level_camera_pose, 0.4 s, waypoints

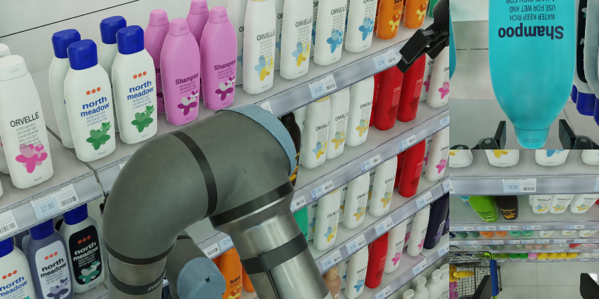R 357 531 1077, -30 88 37, 78 0 63, 87. L -199 747 969, -54 0 84, -84 0 -54, 58. Camera 941, 0 56 83, 100 0 0
R589633519470588537578500563087 L450687492446500584416500446058

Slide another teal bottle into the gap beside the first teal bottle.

L467686492449500586414500449058
